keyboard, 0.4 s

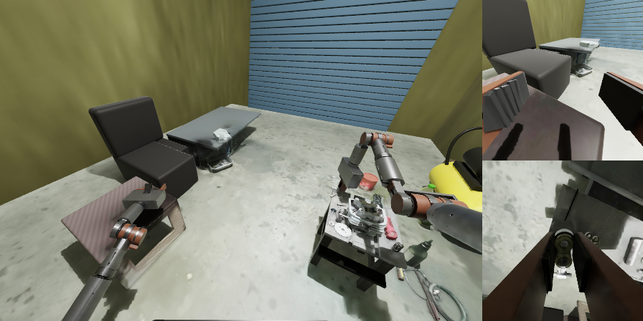R 529 603 623, 0 100 -1, -18 -1 -98, 16. L -428 586 606, 0 22 98, 100 0 0, 72. Base. Camera 638, 0 57 82, 100 0 0

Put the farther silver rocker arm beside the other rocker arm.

R> d75 r11 s42 x9
